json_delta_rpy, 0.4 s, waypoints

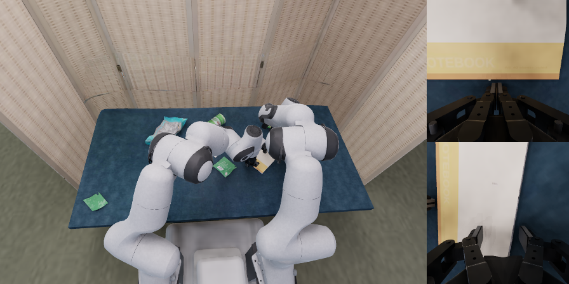R 564 -320 26, -24 24 -94, 74 -58 -34, 51. L 472 -196 23, 6 -6 -100, -72 -69 0, 1. Camera -150 39 1165, 56 -4 -83, -4 -100 2

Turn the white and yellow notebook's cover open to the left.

{"right": {"position": {"x": -7.0, "y": 9.8, "z": 3.3}, "rotation": {"roll": -0.1, "pitch": 0.3, "yaw": 0.1}}, "left": {"position": {"x": -0.9, "y": 0.5, "z": -0.7}, "grip": 0.00}}
